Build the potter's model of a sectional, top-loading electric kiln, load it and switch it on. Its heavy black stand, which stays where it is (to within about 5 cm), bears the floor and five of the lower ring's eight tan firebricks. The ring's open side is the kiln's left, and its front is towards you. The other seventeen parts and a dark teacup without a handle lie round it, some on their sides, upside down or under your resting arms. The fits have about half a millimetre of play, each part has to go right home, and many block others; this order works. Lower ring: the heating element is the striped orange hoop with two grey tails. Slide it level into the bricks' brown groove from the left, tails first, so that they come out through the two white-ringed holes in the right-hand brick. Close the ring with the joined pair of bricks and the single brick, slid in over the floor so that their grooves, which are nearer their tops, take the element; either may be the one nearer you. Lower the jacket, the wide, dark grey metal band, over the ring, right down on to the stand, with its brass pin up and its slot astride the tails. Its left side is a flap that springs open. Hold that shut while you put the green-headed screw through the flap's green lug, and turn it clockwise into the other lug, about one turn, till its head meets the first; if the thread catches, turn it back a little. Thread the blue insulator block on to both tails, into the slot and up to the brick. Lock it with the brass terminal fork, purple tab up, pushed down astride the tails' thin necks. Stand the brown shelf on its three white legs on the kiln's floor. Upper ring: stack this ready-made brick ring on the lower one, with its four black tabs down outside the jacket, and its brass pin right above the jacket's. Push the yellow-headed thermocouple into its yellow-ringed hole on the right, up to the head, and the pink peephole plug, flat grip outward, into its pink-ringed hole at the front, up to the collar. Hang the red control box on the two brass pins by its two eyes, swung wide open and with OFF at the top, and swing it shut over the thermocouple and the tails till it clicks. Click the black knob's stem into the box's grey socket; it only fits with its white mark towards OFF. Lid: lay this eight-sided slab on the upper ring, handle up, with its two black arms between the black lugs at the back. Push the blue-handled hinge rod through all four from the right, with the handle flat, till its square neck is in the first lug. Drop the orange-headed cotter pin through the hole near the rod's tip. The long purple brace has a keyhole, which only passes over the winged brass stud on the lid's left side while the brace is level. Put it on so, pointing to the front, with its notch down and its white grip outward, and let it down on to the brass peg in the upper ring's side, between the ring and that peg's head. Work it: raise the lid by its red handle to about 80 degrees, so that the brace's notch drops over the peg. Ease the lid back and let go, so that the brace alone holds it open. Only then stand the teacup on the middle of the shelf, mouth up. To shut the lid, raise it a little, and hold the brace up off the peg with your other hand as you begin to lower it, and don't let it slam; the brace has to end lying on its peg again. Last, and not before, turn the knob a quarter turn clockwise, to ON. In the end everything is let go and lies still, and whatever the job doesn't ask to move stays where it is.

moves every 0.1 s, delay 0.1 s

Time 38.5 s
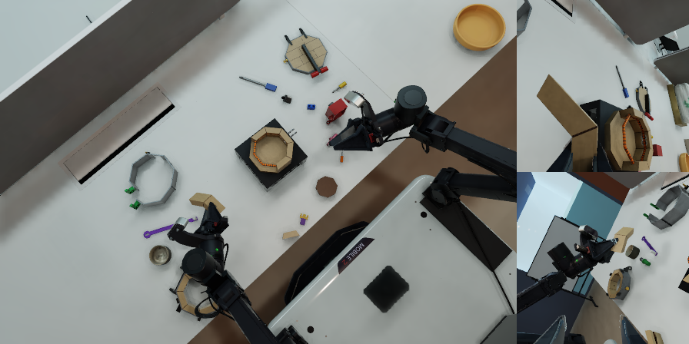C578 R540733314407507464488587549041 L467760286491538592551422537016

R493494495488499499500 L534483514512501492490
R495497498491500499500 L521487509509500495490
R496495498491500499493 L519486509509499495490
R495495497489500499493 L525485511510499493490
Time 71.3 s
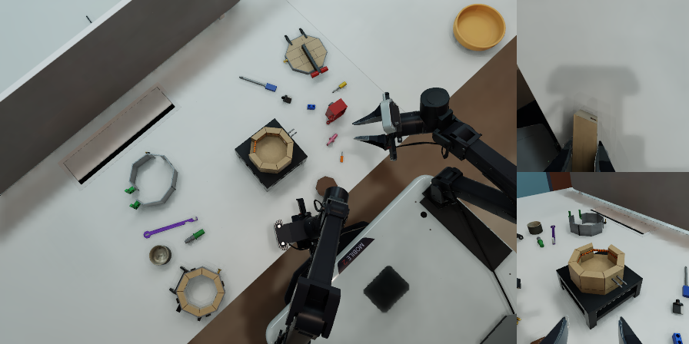C578 R556748329403525494494500600037 L519796268452587492482499598017

R498493492500495503500 L500500500500500500493
R498494492500495503500 L500500500500500500493
R498494492500495503500 L500500500500500500493
R498494492500495503500
R498495492500495502500
R498495493499495502500
R498495493499495502500
R498495492499495502500
R498494492500495503500
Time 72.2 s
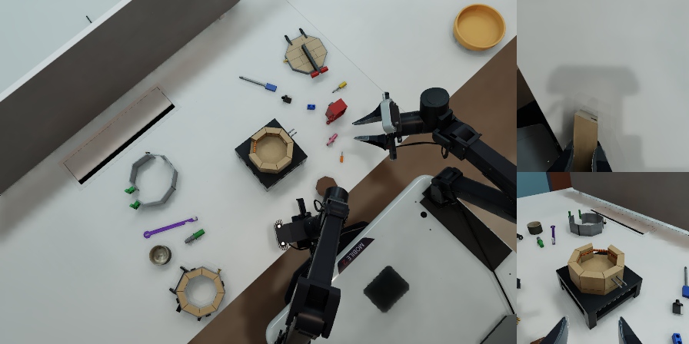C578 R556748329403525494494500600037 L519796268452587492482499598015

R498494492500495503500
R498494492500495503500
R498494492500495502500
R498494492500495502500
R498495493499495502500
R498494493500495503500
R498494492500495503500
R498493492500495503500
R498494492500495503500
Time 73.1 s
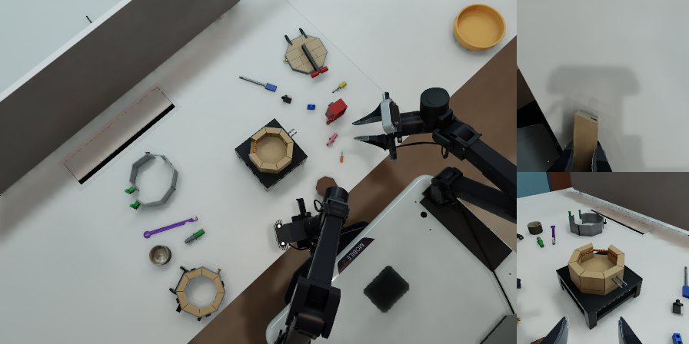C578 R556748329403525494494500600037 L519796268452587492482499598015

R498494492500495503500
R498494493500495503500
R498495493500495502500
R498495492500495502500
R498495492499495502500
R498494493499495503500
R498494493499495503500
R498494492500495503500
R498494492500495503500
R498494492500495502500
R498495492499495502500
R498495492499495502500
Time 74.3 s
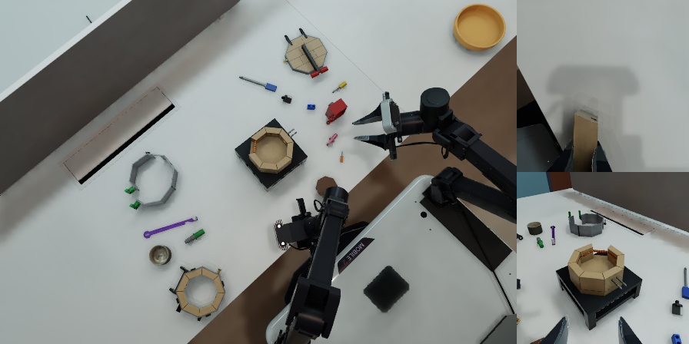C578 R556748329403525494494500600037 L519796268452587492482499598015

R498494492500495503500
R498494493500495503500
R498494493500495503500 L500485501
R498495492500495502500 L500471501500502500490
R498495492500495502500 L500466504500509500490
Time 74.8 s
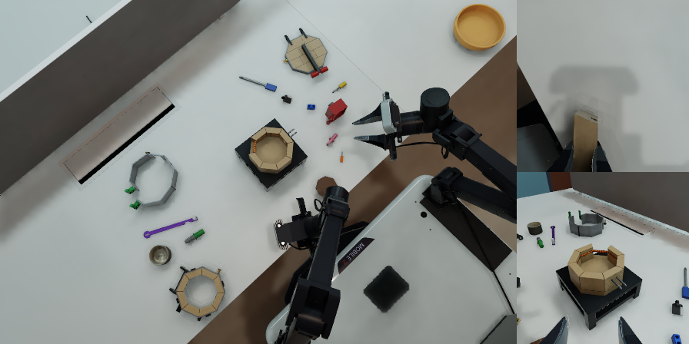C578 R556748329403525494494500600037 L519793268452588492482499598015

R498495492499495502500 L499471506499516500490
R498495493499495502500 L497476512498521501490
R498495493499495502500 L494478516498523501490
R498494492500495503500 L488481520499524501490
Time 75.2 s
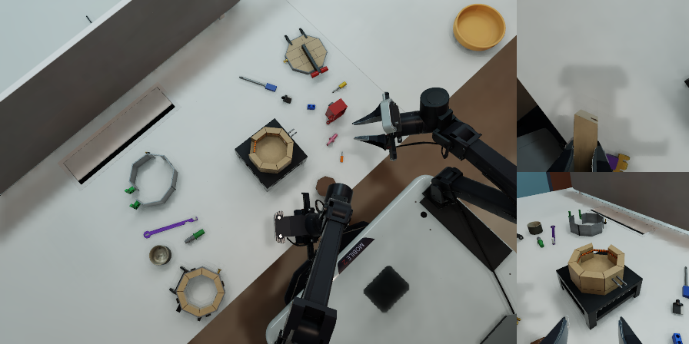C578 R556748329403525494494500600037 L518782271452588501501499600015

R498493492500495503500 L485483523500523501490
R498493492500495503500 L481485527500524502490
R498494492500495503500 L480486529501524501490
R498494492500495503500 L477488531501524501490
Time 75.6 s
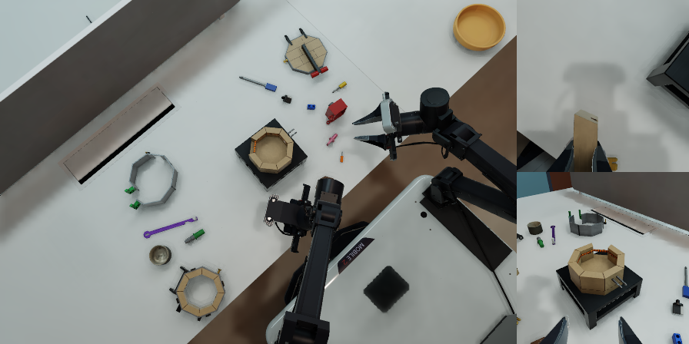C578 R556748329403525494494500600037 L512777279454588514529500596015

R498494493500495503500 L477489533501524501490
R498495493500495502500 L488494523501517500490
R498495492500495502500 L488494524501516500490
R498495492499495502500 L484494528501519499490
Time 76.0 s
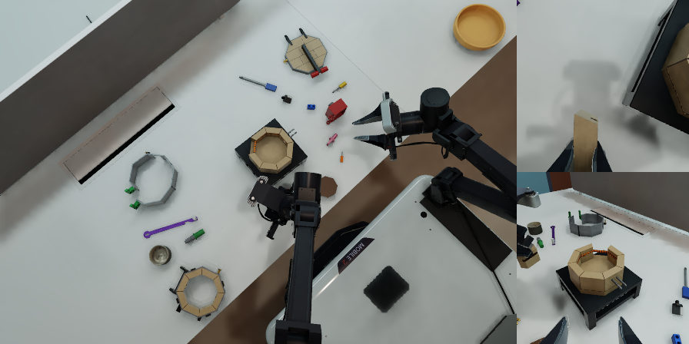C578 R556748329403525494494500600037 L503774287458587524550501586015

R498495493499495503500 L485495524502515499490
R498494492499495503500 L486497525501516500490
R498494492500495503500 L484498530501520500490
R498495492500495502500 L486497525502515499490
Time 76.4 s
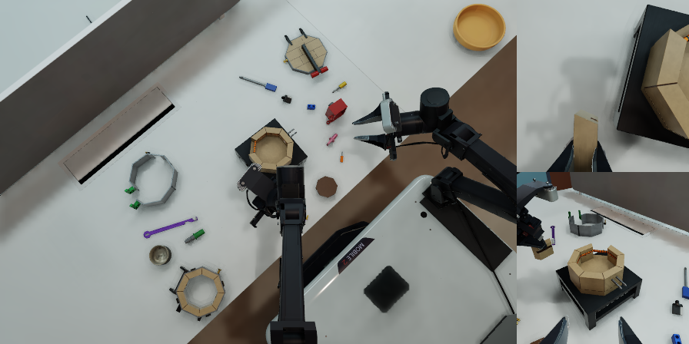C578 R556748329403525494494500600037 L496772295464588531566501575015

R498495492500495502500 L485497526502516500490
R499495492499495502500 L484497531501520500490
R499495493499495502500 L488498526502516500490
R498494492499495503500 L487497526502517500490
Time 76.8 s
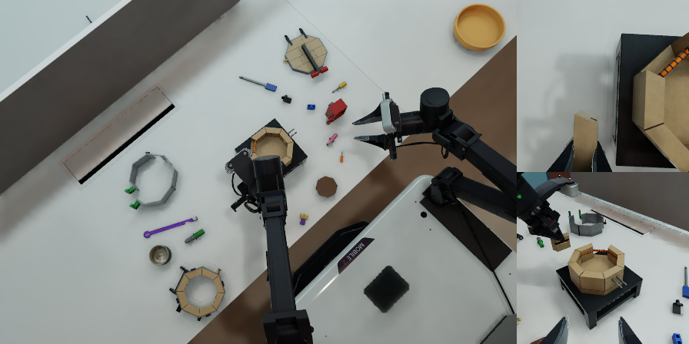C578 R556748329403525494494500600037 L489772303470588537579501561015

R498494492500495503500 L487497531502521499490
R498493492500495503500 L483497534502523499490
R498494492500495503500 L484497533502524500490
R498495492500495502500 L491497532502525500490
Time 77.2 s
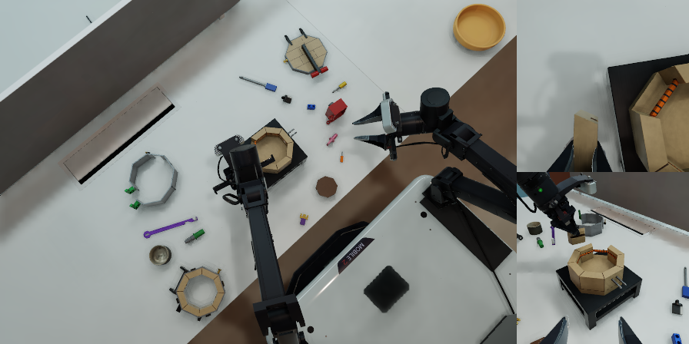C578 R556748329403525495494500600037 L482772313480588543591500542015

R498495492500495502500 L495498530502525500490
R498495492499495502500 L499498527502525500490
R498494493499495503500 L502498525501525500490
R498494493500495503500 L509497521501525500490
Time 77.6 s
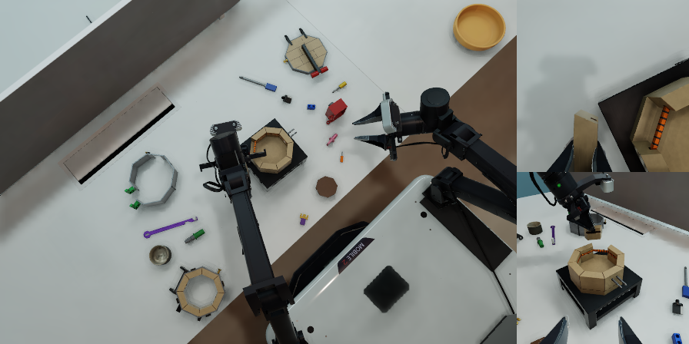C578 R556748329403525495494500600037 L478772323493588547599500514015

R498494492500495503500 L513496519501525499490
R498494491500494502500 L518500512502518499490
R498494492500495502500 L520504506502511498490
R498495492499495502500 L517504505502506499490
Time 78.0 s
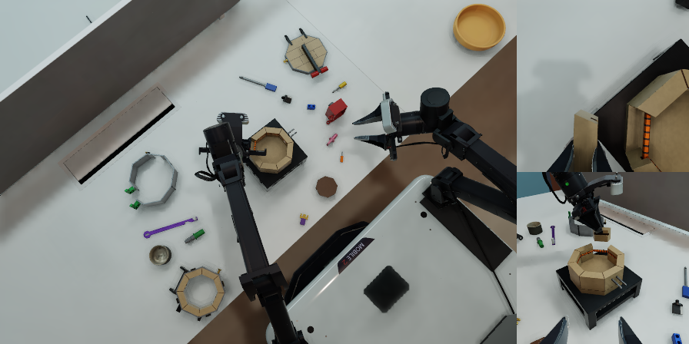C578 R556748329403525494494500600037 L481773328504589546600500491015

R498495492499495503500 L516498507504504499490
R498494492500495503500 L513496507504502499490
R498494492500495503500 L510496506504501499490
R498494492500495503500 L509497506504501499490
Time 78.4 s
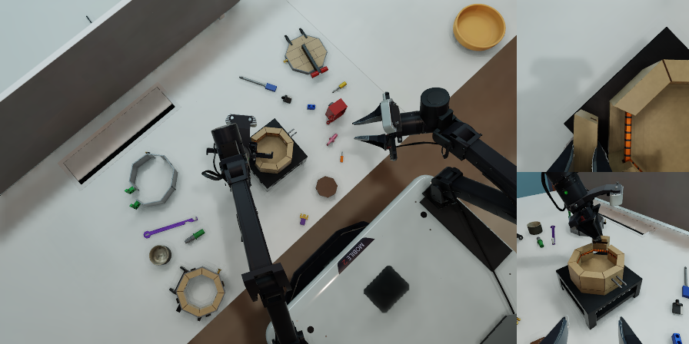C578 R556748329403525495494500600037 L485775327506589545599500487015

R498494493500495503500 L509497505504501499490
R498495493500495502500 L510496506504501499490
R498495492499495502500 L508495506504501499490
R498495492499495502500 L505494506504501499490
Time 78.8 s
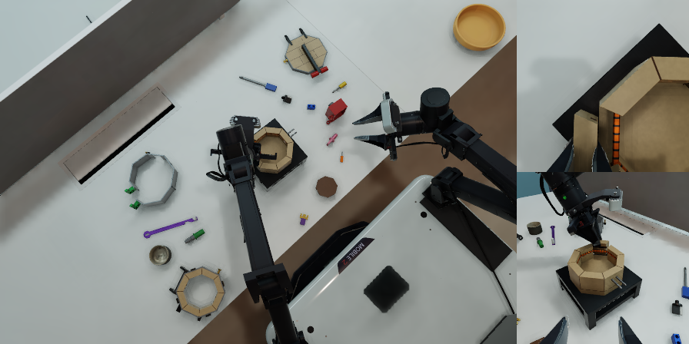C578 R556748329403525495494500600037 L488777327506589545599500487015

R498494492500495503500 L503493506504500499490
R498494492500495503500 L503493506504500499490
R498494493500495503500 L502493506504500499490
R498495493500495502500 L502493506504501499490
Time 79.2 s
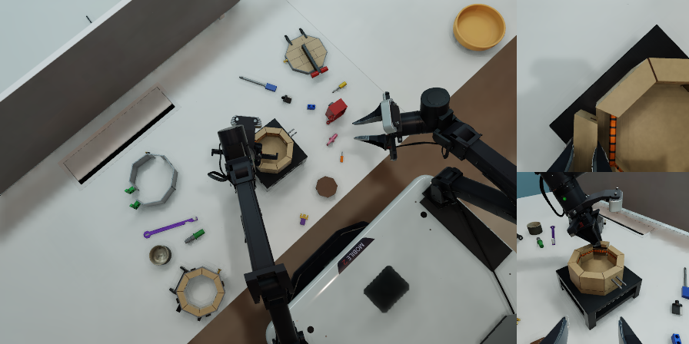C578 R556748329403525495494499600037 L488777327506589545599500487015

R498495492499495502500 L503493506504501499490
R498495492499495502500 L503493505503501499490
R498494492499495503500 L503493505503501499490
R498494492500495503500 L503493505503501499490
R498494492500495503500 L503493505503501499490
R498495492500495502500 L503493505503501499490
R498495492500495502500 L503494505503501499490
R498495493499495502500 L503494505503501499490
R498495493499495502500 L503494506503501499490
R498495492499495503500 L503494506503501499490
R498494492500495503500 L503494505503501499490
R498493492500495503500 L503495505503501499490
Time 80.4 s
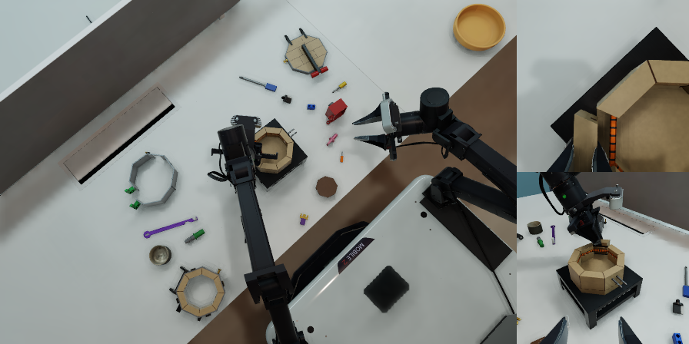C578 R556748329403525494494500600037 L488776327506589546599500487015

R498494492500495503500 L503495505503501499490
R498494492500495503500 L503495505503501499490
R498494492500495502500 L503495505503501499490
R498495492499495502500 L503495505503501499490
R498495493499495502500 L503495505503501499490
R498494493500495503500 L503496504503501499490
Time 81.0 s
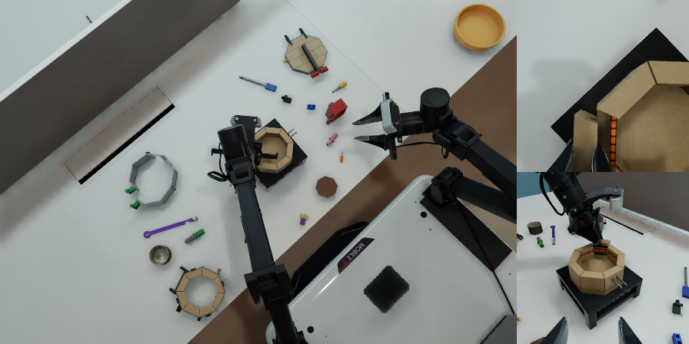C578 R556748329403525494494500600037 L488776328506588546599500487015

R498494492500495503500 L503497503
R498494492500495503500 L502498502
R498494492500495503500 L501498501
R498495492500495502500 L501498501
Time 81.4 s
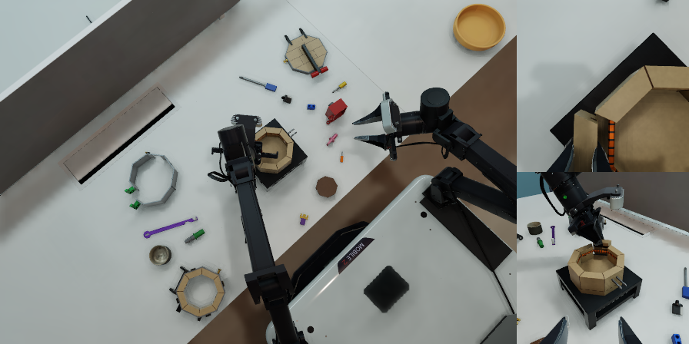C578 R556748329403525494494500600037 L488776328507588548599500487015

R498495492500495502500 L501498501
R498495493499495502500 L502500501
R498495493499495502500 L504503500
R498494492499495503500 L504505500
R498494492500495503500 L503502501
R498493492500495503500 L502500501
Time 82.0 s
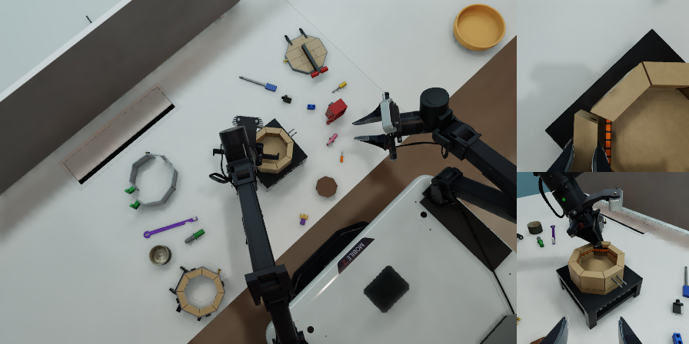C578 R556748329403525494494500600037 L489777328507588548599500486015

R498494492500495503500
R498494492500495502500
R498495492500495502500
R498495493499495502500
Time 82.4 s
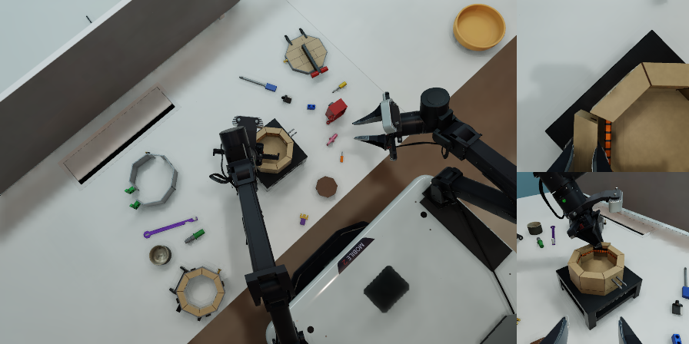C578 R556748329403525494494500600037 L489777328507587548599500486015

R498494493499495503500
R498494492500495503500
R498494492500495503500
R498494492500495503500
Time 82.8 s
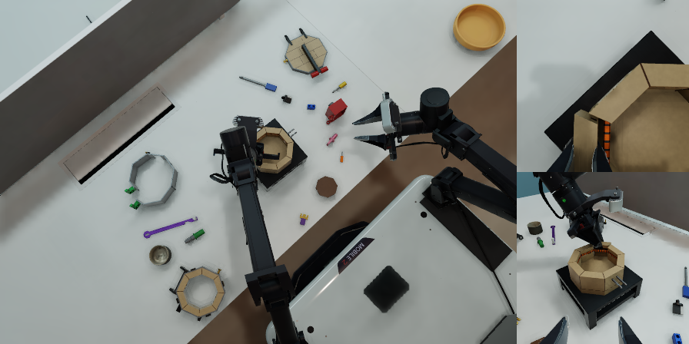C578 R556748329403525494494500600037 L489777328507587548599500486015

R498495492500495502500
R498495492500495502500
R498495493499495502500
R498495493499495502500
R498494492499495503500
R498494492500495503500
R498493492500495503500
R498494492500495503500
R498494492500495503500
R498494492500495502500
R498495492500495502500
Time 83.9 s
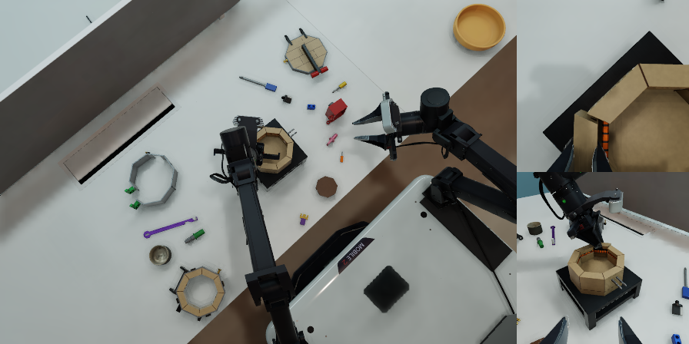C578 R556748329403525494494500600037 L490777328507587548599499486015

R498495493499495502500
R498494493499495503500
R498494492500495503500
R498493492500495503500
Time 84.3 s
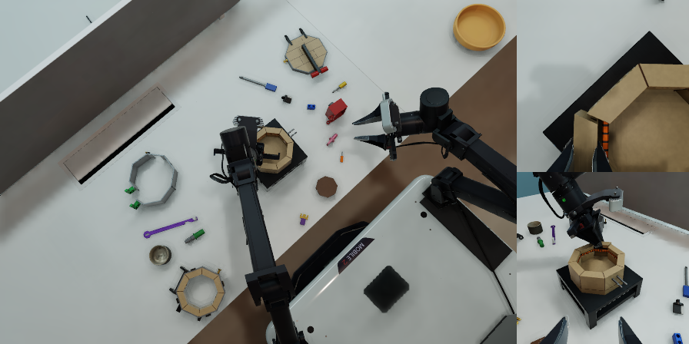C578 R556748329403525494494500600037 L490777328507587548599499486016

R498494492500495503500
R498495492500495503500
R498495492500495502500
R498494493500495502500
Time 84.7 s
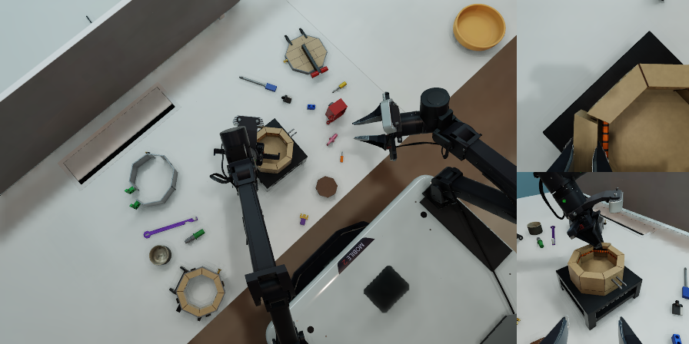C578 R556748329403524494494499600037 L490777328507587548599499486016

R498495493499495502500
R498494493499495503500 L502500500
R498494492500495503500 L504500500
R498494492500495503500 L506500499
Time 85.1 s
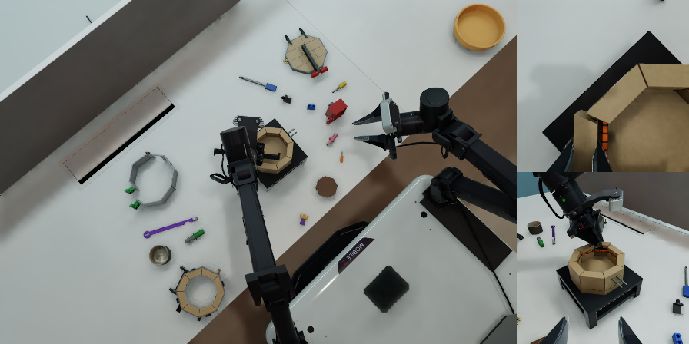C578 R556748329403525494494500600037 L490777328507587548599499486016

R498494492500495503500 L506500500
R498494492500495502500 L506500500
R498495492500495502500 L507501500500500499490
R498495492499495502500 L508501500500501498490
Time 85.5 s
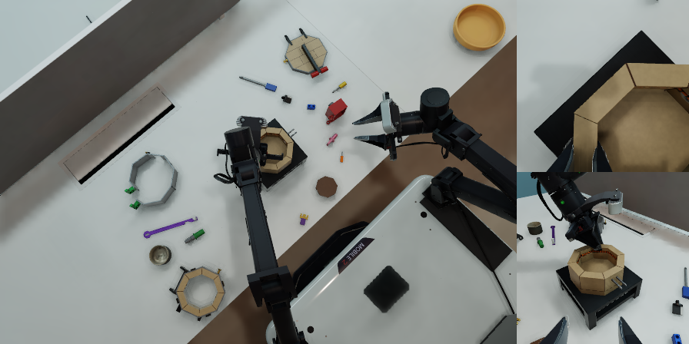C578 R556748329403525494494500600037 L492777328507587548599500487016

R498494493499495503500 L508500500
R498494493500495503500 L508501500
R498494492500495503500 L508501500
R498494492500495503500 L508500500
R498494492500495503500 L508500500
R498495492500495502500 L508501500
R498495492499495502500 L508501500
R498495492499495502500 L508501500
R498495493500495502500 L508501500
R498495493500495502500 L508501500
R498494492499495503500 L507500500
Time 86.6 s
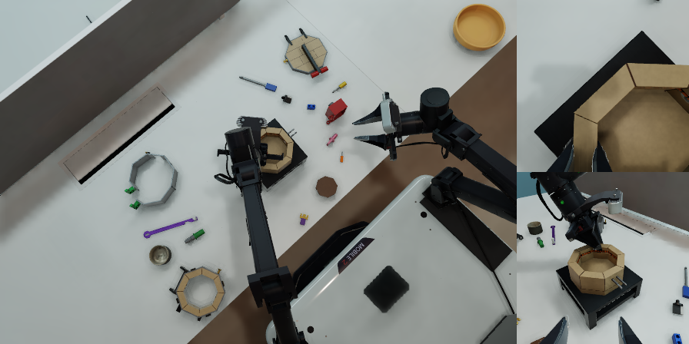C578 R556748329403525494494500600037 L492777328507587549599500487015

R498494492499495503500 L507500500
R498494492500495503500 L507501500
R498494492500495503500 L507500500
R498494492500495503500 L507500500
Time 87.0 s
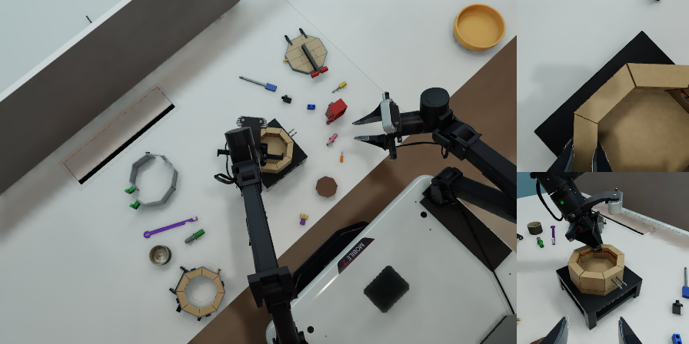C578 R556748329403525494494500600037 L492777328507587549599500487015

R498495492500495502500 L507501500
R499495493499495502500 L507501500
R499495493499495502500 L507500500
R498494492499495503500 L507500500
R498494491500495503500 L507500500
R498494491500495503500 L507500500
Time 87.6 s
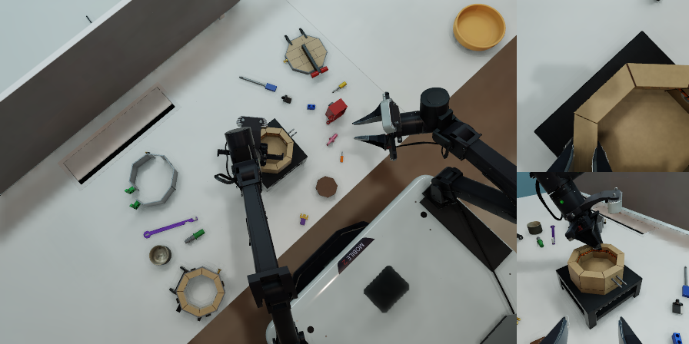C578 R556748329403525495494500600037 L492777328507587549599500487015

R498495492500495502500 L507501500
R498495493500495502500 L507500500
R498495493499495502500 L506500500
R498494493499495502500 L506500500
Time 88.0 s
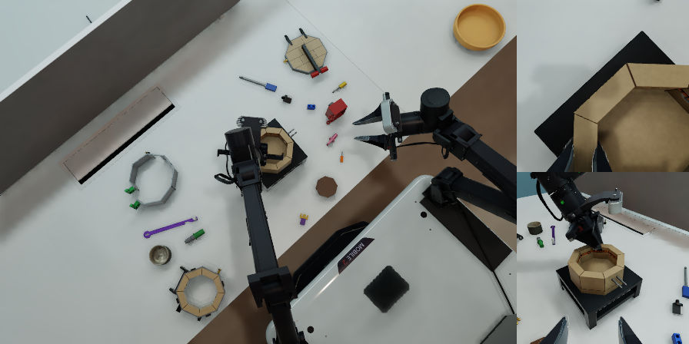C578 R556748329403525495494500600037 L492777328507587549599500487015

R498494492499495503500 L506500500
R498494492500495503500 L507500500
R498494492500495503500 L507500500
R498494492500495503500 L507500500
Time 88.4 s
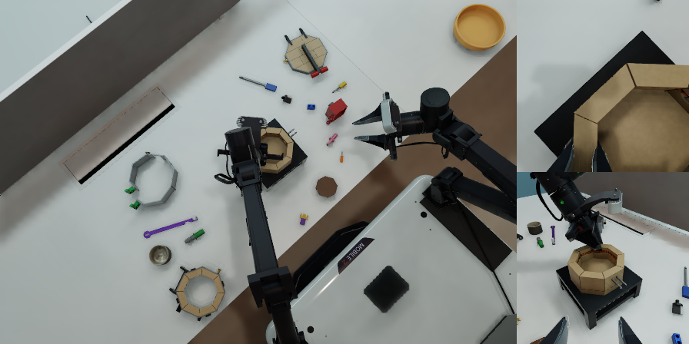C578 R556748329403525495494500600037 L492777328507587549599500487015

R498494492500495503500 L506500500
R498495492500495502500 L504500500
R498495492500495502500 L502500500500501499490
R498495493499495502500 L502500500500501499524
R498495493499495502500 L502500500500501499524
R498495492499495502500 L500500500500500500517
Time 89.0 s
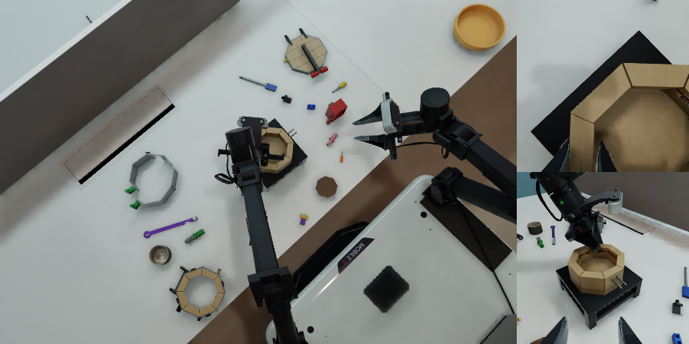C578 R556748329403525494494500600037 L493777328508587548599498486029

R498494492500495503500 L493500501
R498494492500495503500 L493500501
R498493492500495503500 L493500501
R498494492500495503500 L492500501
R498494493500495503500 L492500501
R498495493500495502500 L493500501
R498495492500495502500 L492491495
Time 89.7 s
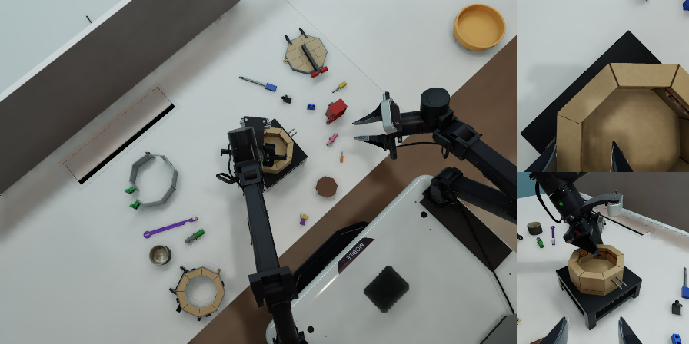C578 R556748329403525495494500600037 L495777328510587548599497485038

R498495492499495502500 L491482490
R498494493499495503500 L480479486501496502500
R498494492499495503500 L467480486501493502500
R498494492500495503500 L453490489502489504500
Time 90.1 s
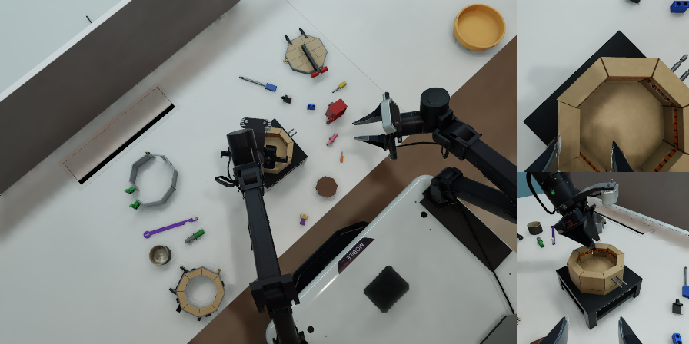C578 R556748329403525494494500600037 L495772325512587549599495485038

R498494492500495502500 L445497491502486505500
R498495492500495502500 L445500493502486505500
R498495492499495502500 L458499496502489505500
R498494493499495503500 L457500495502490505495
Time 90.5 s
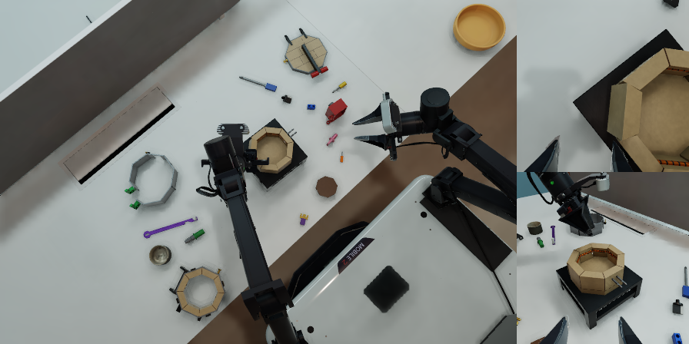C578 R556748329403525494494500600037 L481771321507586551600494497038

R498494493500495503500 L452501493502489505495
R498494492500495503500 L446501492502487505500
R498494492500495503500 L456502493501489506500
R498494492500495502500 L458504493501489505500
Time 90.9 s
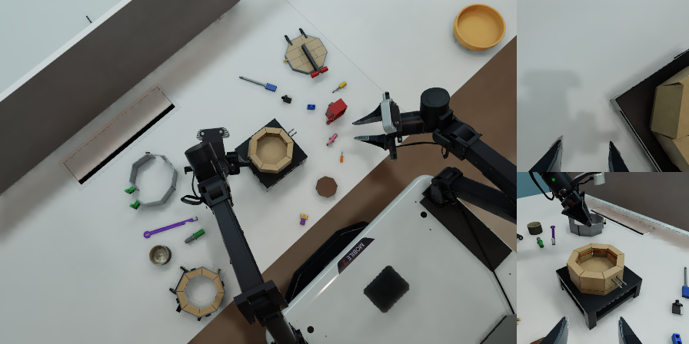C578 R556748329403525495494500600037 L469770319501585553600495506034

R498495492500495502500 L454505491501489505500
R498495492499495502500 L446506488501487505500
R498495493499495503500 L456505490501489505500
R498495493500495503500 L458505490501490505495
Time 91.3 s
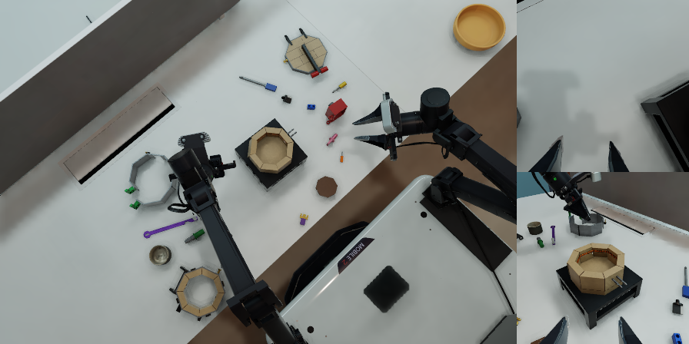C578 R556748329403525494494500600037 L458772317496583555599495516034

R498494492500495503500 L454505488501489505495
R498495492500495502500 L447506485501487505500
R498495492500495502500 L456505487500489505500
R498495492499495502500 L459505487500490506500
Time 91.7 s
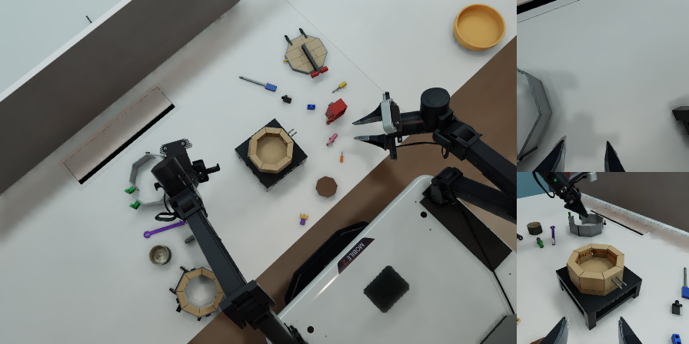C578 R556748329403525495494500600037 L447774314490582556597494525029

R498495493499495502500 L455505486501489506500
R498495493499495502500 L447506482501487506500
R498494492500495503500 L456506484500489505500
R498493492500495503500 L459506484500489505500
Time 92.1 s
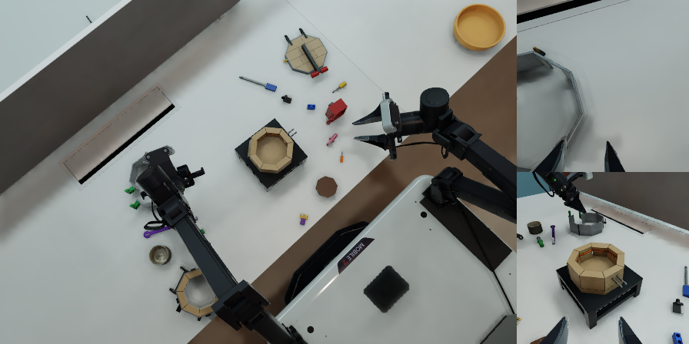C578 R556748329403525494494500600037 L436776310484581556594495533029

R498493492500495503500 L456505483500489505500
R498494492500495503500 L449506479500487506500
R498494492500495503500 L457505481500489505500
R498494492500495502500 L459504482500489506495
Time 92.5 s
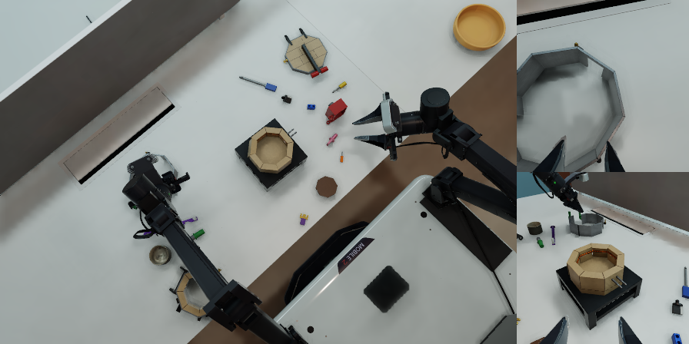C578 R556748329403525495494500600037 L426778306479580556591494542029

R498495492500495502500 L459504481500490506495
R498495493499495502500 L457505480500489506500
R498495493499495503500 L460504480500490505500
R498494492500495503500 L466502483500491505500
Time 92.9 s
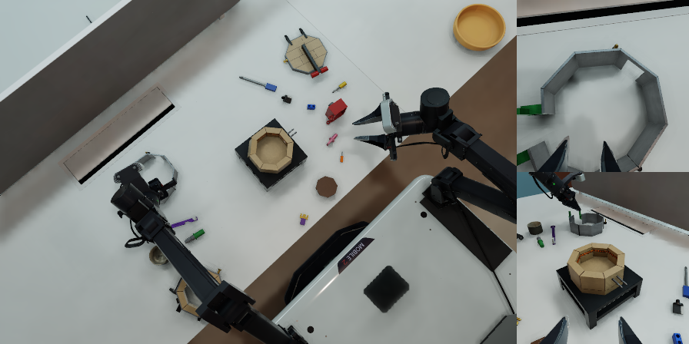C578 R556748329403525494494500600037 L417781302474579555587495548025

R498494492500495503500 L471501485499492505500
R498494492500495502500 L473501486499493505500
R498495492500495502500 L474501487499493505500
R498495493499495502500 L475501487499493505500
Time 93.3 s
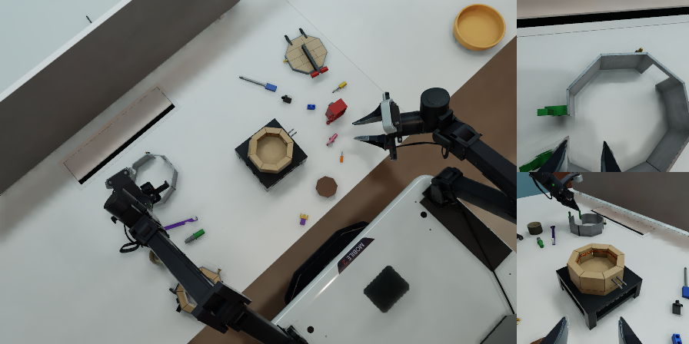C578 R556748329403525494494500600037 L412782300472579555585494552025

R498494493499495503500 L476501487499493505500
R498494492500495503500 L476500487499494505500
R498494492500495503500 L476501486498494505500
R498494492500495503500 L478500487498494505500
